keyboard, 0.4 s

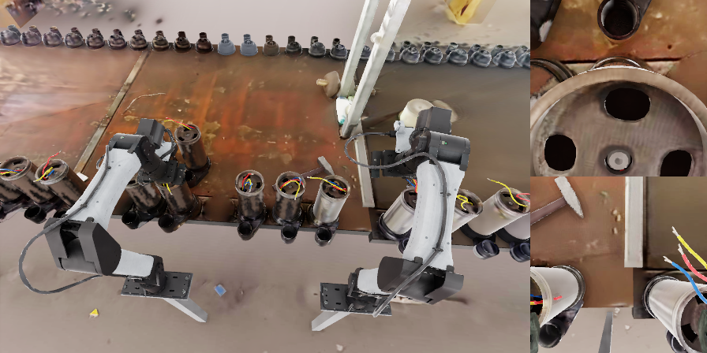R 345 599 437, 4 88 47, 100 -1 -6, 98. L -305 721 483, 4 96 26, 100 -1 -9, 89. Camera 903, 0 82 57, 100 0 0

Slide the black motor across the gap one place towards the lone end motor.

L> a1 r11 s3 z9
